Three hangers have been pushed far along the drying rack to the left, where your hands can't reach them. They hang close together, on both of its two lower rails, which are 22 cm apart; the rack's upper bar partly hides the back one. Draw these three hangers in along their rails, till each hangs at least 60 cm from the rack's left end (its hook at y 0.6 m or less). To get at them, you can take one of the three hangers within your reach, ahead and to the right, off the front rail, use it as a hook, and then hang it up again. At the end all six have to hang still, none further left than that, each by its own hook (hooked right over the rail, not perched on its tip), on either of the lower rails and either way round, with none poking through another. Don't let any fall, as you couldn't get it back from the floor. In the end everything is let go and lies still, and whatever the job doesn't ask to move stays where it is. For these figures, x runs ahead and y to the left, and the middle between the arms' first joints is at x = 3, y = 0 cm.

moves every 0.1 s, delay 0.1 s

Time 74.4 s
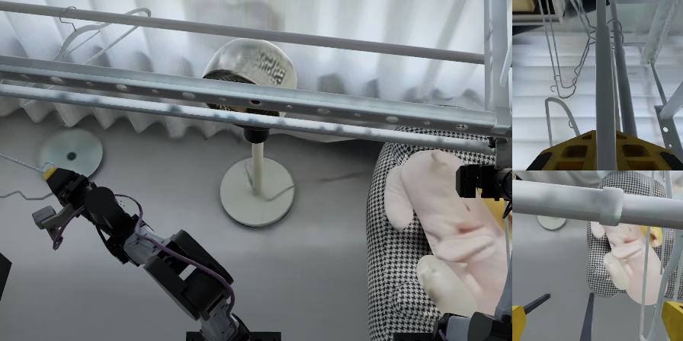C565 R612787380500588547600499500094 L388804391418500557500400499006

L490498503
L491497503
L490498505499498501495
L490500505
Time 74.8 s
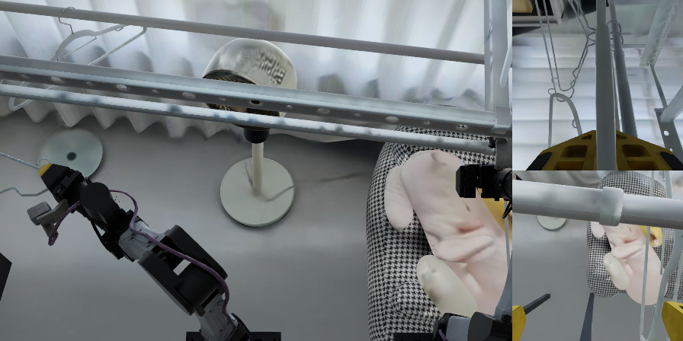C565 R612787380500588547600499500094 L386804392418499557500400498006

L491501505
L492501505499499500495
L493500504
L495500502
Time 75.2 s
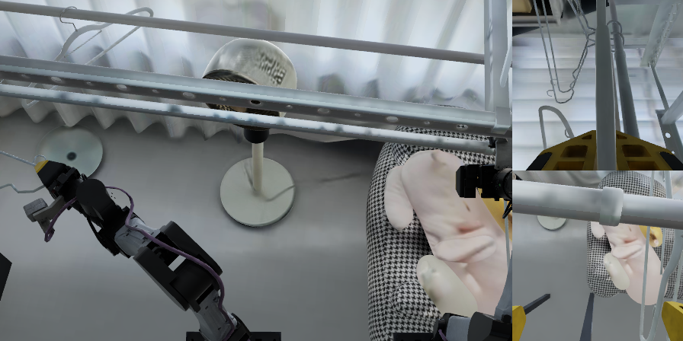C565 R612787380500588547600499500094 L383805394418499557500400498006

L496499501
L497499500
L497499500
L498500499
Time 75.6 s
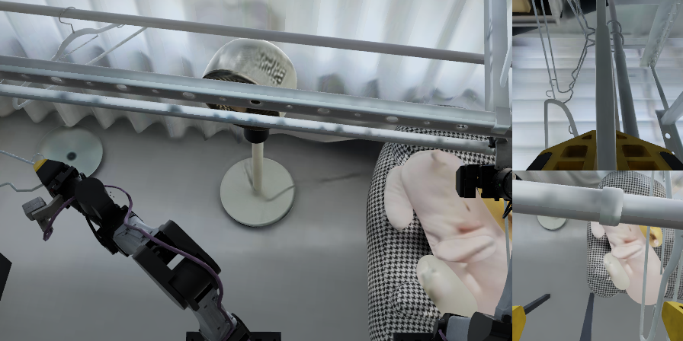C565 R612787380500588547600499500094 L383804395418498557501400498006

L498501499
L498501499
L498502499
L498501499
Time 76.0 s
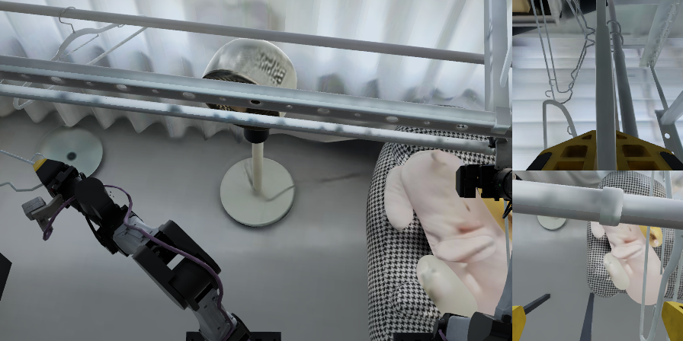C565 R612787380500588547600499500094 L383804395418498557501400498006

L498501499
L498502499
L498501499
L498501499
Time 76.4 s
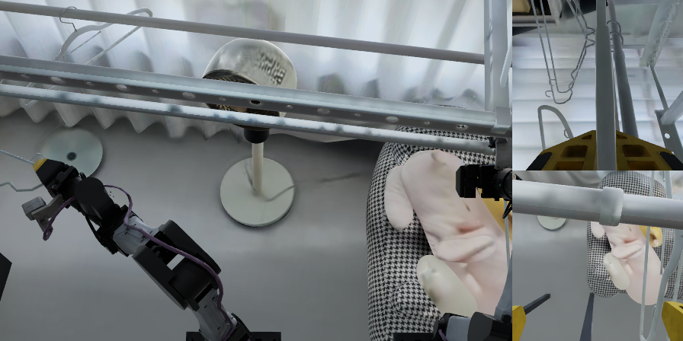C565 R612787380500588547600499500094 L383804395418498557501400498006

L498501499
L498501499
L498501499
L498502499
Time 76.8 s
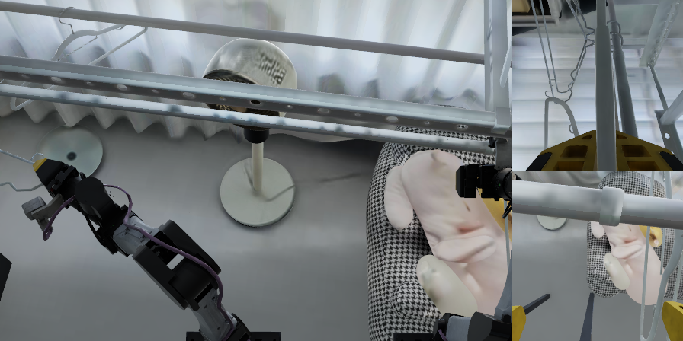C565 R612787380500588547600499500094 L383804395418498557501400498006

L499503499
L499503499
L499503499
L499502499
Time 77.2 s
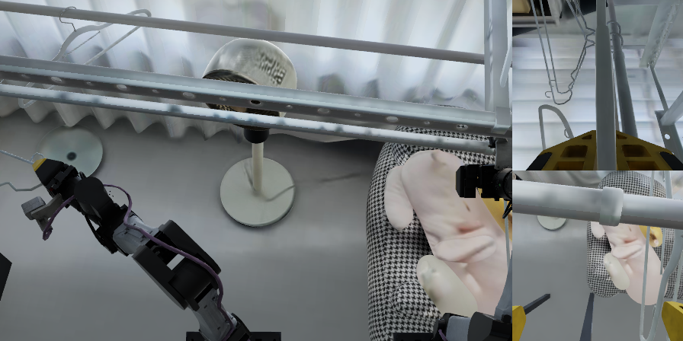C565 R612787380500588547600499500094 L382804395417498556501400498006

L499502499
L499502499
L499502499
L499502499
